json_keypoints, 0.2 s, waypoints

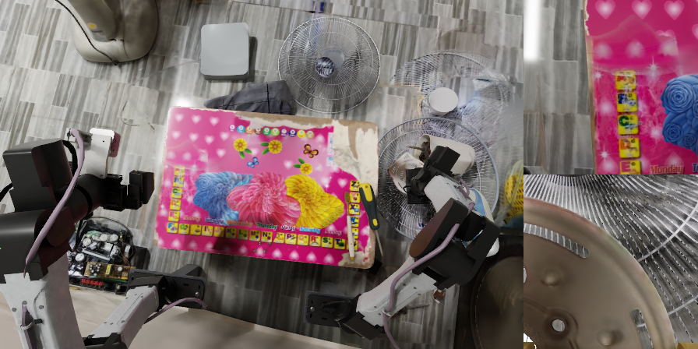R 365 -450 191, 5 -24 -97, -99 -12 -2, 47. L 272 276 609, 44 -3 -90, -3 -100 2, 94. Camera 224 -20 1219, 12 4 -99, 12 -99 -3
{"right": {"points": [359.5, -421.4, 307.3, 398.3, -445.9, 191.4, 331.6, -454.2, 190.3]}, "left": {"points": [218.6, 279.7, 716.3, 270.2, 218.8, 610.1, 273.1, 332.8, 607.5]}}

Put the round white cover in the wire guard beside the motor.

{"right": {"points": [357.2, -420.3, 271.0, 371.6, -446.1, 154.2, 349.9, -448.7, 154.1]}, "left": {"points": [218.5, 279.7, 716.5, 270.2, 218.8, 610.3, 273.2, 332.7, 607.7]}}
